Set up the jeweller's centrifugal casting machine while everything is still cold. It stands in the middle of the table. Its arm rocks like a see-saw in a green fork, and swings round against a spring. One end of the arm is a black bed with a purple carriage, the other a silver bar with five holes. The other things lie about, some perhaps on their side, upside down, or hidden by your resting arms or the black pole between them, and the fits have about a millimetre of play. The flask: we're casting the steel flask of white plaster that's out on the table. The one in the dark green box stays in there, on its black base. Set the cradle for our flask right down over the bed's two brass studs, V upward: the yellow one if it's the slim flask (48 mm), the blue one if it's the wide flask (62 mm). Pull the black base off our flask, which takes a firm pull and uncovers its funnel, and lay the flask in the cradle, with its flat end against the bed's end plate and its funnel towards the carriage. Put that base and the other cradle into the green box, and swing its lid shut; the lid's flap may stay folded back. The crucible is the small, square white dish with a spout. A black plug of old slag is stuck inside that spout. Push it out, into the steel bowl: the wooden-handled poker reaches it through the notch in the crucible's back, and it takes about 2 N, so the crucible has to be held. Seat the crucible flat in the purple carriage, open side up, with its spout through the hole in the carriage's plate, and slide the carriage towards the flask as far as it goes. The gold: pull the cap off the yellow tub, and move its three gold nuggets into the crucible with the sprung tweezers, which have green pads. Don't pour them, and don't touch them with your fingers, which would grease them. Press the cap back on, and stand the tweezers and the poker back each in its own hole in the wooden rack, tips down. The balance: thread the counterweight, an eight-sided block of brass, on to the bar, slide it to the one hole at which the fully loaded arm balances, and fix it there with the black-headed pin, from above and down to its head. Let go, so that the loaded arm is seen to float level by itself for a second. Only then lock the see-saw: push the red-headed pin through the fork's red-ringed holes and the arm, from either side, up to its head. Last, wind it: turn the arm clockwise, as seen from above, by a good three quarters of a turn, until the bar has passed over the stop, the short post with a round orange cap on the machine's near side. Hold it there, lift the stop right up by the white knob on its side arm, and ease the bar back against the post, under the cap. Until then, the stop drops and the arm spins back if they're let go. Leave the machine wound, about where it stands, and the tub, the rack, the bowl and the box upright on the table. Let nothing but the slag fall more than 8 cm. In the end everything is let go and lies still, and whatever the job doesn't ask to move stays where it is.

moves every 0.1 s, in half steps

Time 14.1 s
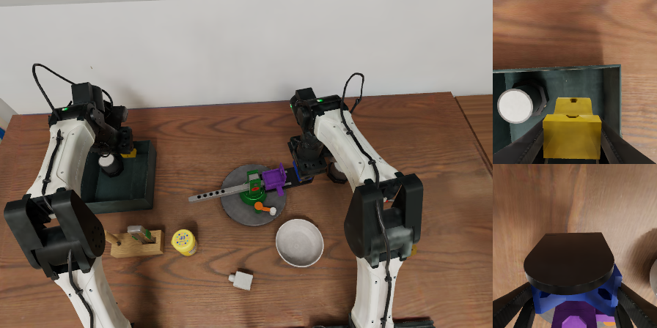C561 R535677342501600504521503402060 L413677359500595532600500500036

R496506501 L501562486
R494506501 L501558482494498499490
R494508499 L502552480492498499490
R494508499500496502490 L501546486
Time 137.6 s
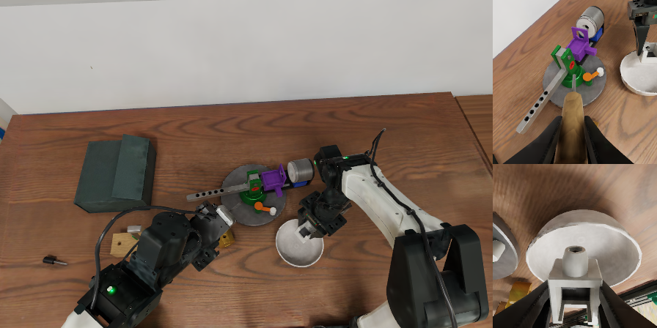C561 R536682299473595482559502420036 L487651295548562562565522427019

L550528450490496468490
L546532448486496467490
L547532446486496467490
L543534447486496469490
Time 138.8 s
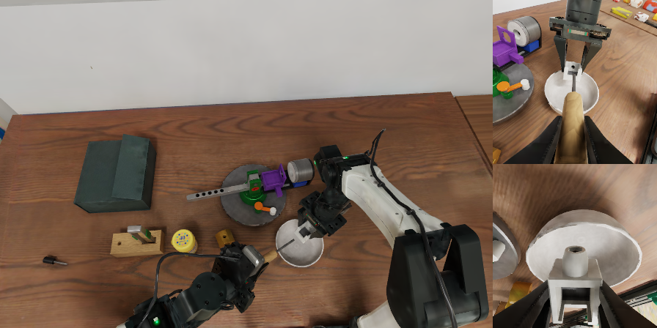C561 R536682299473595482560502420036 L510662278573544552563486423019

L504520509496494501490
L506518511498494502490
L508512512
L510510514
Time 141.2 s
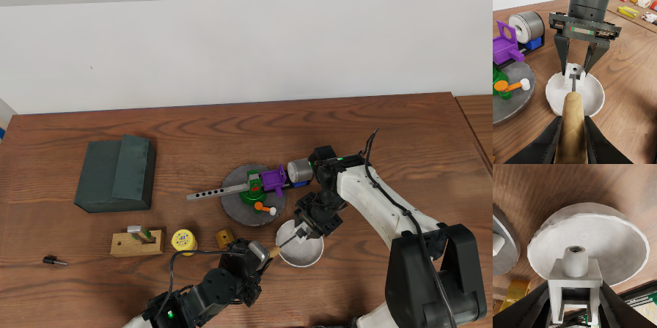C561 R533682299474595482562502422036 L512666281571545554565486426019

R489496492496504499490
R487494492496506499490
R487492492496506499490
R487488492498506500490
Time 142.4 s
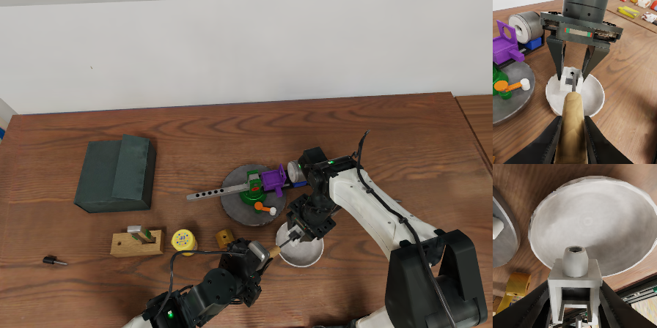C561 R529680297475595482562501421036 L512666281571545554565486426019

R499492494
R499490494
R499492496
R498494498
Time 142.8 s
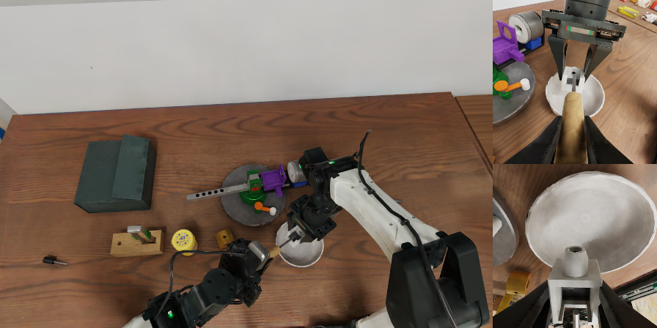C561 R529680296474595482560501420036 L512666281571545554565486426019

hold
hold
hold
hold
R498496500
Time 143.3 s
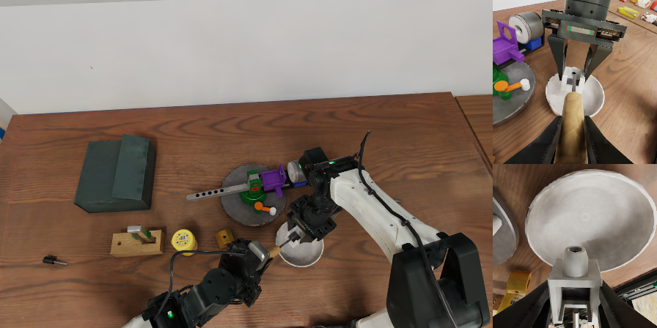C561 R529679296474595481560501420036 L512666281571545554565486426019

R496492497
R494490497
R492488499
R492488499504500501490
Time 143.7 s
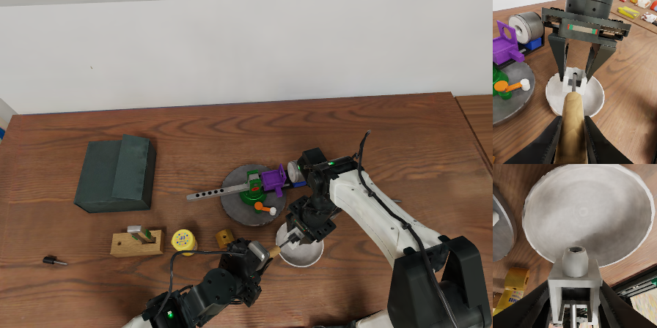C561 R528678294474595481560500420036 L512666281571545554565486426019

R492488500
R492486499504502503490
R493488497
R496492499
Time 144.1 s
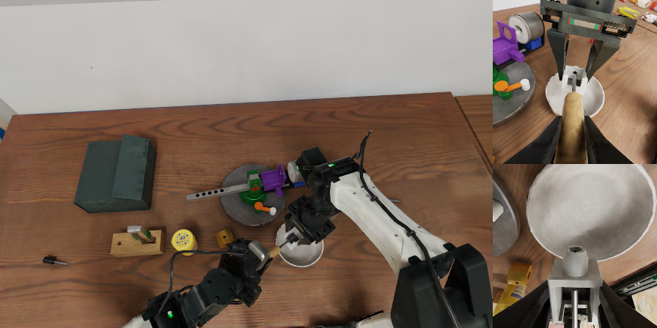C561 R527676294473595483560502420036 L512666281571545554565486426019

R498496502
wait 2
R494496499
R491494496
R487492495
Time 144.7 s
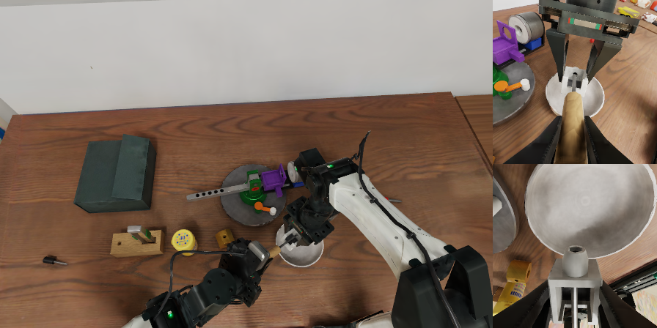C561 R526675293473595482560502420036 L512666281571545554565486426019

R487490495
R485490493
R485490491
R485490491
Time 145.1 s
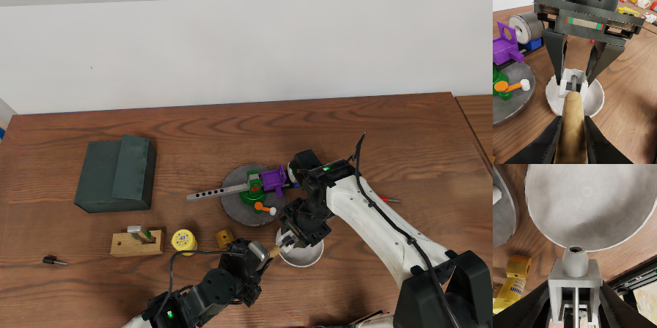C561 R524674292473595483560502420036 L512666281571545554565486426019

R485490491
R485492491
R487492493
R487492493
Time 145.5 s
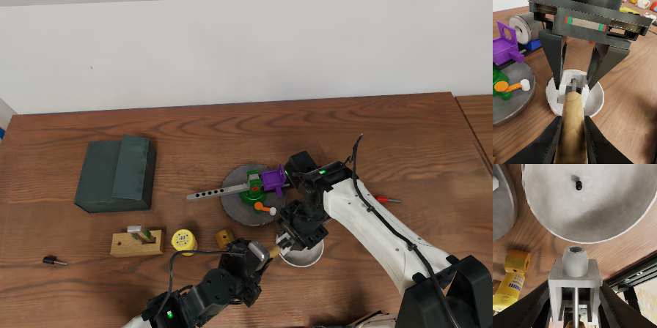C561 R521673290473595483560502420036 L512665281571545554565486426019

R489494494502502500490
R492494499
R496498501
hold
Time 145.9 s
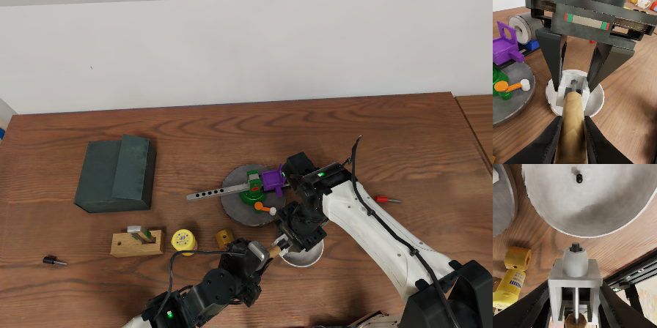C561 R520672289473595483560503420036 L512666281571545554565486426019

hold
hold
R510506512 L502502498
R521512518 L502500498498502502490
R530518524
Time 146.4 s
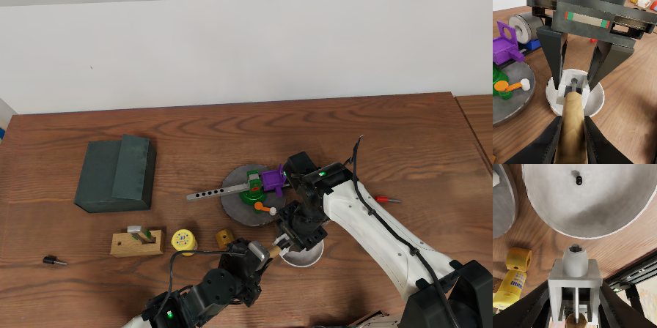C561 R521672290473595484559503419036 L512665281571545554565486426019

R536522527
R541530532
R544534535500496498490 L500504498
R550536540502496498490
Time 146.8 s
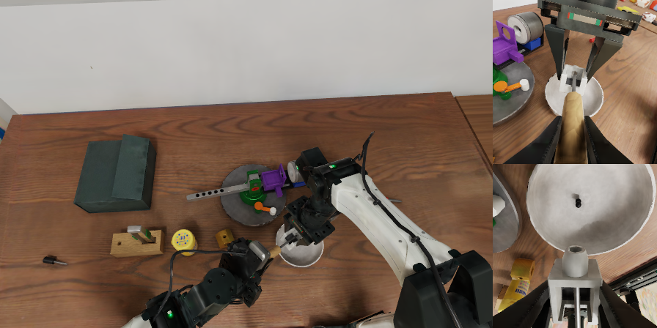C561 R527675294472595484557503418036 L512665280571545554565486426019

R555538543504496499490
R547532543503496493490 L497500495
R538524546502496488490 L494498489
R509498550501500474490 L483490483
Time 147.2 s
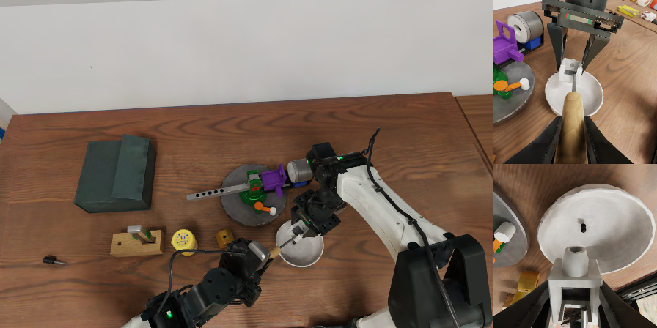C561 R531677300473595485557503418036 L511665280571547553565486426019

R492474555499504463490 L476486477
R484458554499514461490 L466480477506502503490
R486458554501520464490 L457484482508504512490
R497468548500524469490 L457492488508504514490
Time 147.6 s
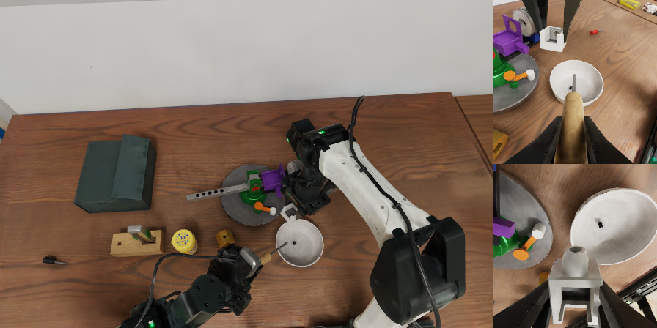C561 R526668309486598487554496416036 L506664276569550552565488425019

R498472555505526474490 L455490492513506519490
R493472560508528479490 L450486495516508525490
R491474559510526481490 L452478497518510524490
R484484564513528486490 L453466499518510522490
